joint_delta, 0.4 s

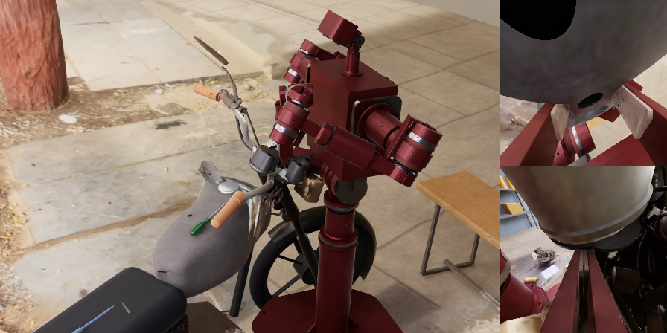R joints 30 -94 -96 -111 107 41 -134, 122 -118 905, 71 65 -25, 68 -74 0, 0. L joints -29 110 8 -94 -121 51 -93, 184 -88 1017, -16 -32 -93, -20 -92 34, 40. Camera 876 1676 1980, -27 -84 -47, -95 31 0

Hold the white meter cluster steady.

L501500502499503498498523
